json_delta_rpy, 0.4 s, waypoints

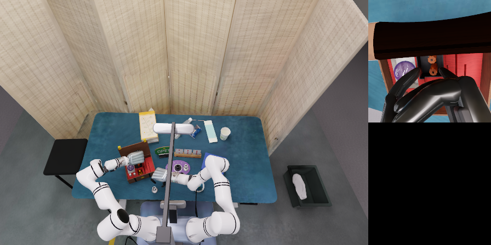R 276 106 99, -51 21 -83, 41 91 -2, 43, tips -25 98 119, -42 131 139, -43 79 93, -54 79 74, -68 84 61. L 451 269 106, 7 14 -99, 25 -96 -12, 27, tips 30 95 118, 53 120 135, 49 78 87, 63 78 74, 72 83 55. Camera -123 -33 1402, 56 -2 -83, 0 -100 2

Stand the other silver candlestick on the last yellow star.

{"right": {"position": {"x": -9.4, "y": 34.0, "z": -26.4}, "rotation": {"roll": -1.4, "pitch": -2.0, "yaw": 2.6}, "grip": 0.47, "thumb": {"thumb_x": 0.1, "thumb_y": 0.2, "thumb_z": -0.3}, "index": {"index_x": 0.0, "index_y": -0.7, "index_z": -0.1}, "middle": {"middle_x": 0.0, "middle_y": 0.0, "middle_z": -0.1}, "ring": {"ring_x": 0.1, "ring_y": 0.0, "ring_z": -0.1}}, "left": {"position": {"x": 0.2, "y": -0.1, "z": 0.1}, "grip": 0.34, "thumb": {"thumb_x": -0.3, "thumb_y": 0.4, "thumb_z": -0.5}, "index": {"index_x": -0.1, "index_y": -0.8, "index_z": -0.3}}}
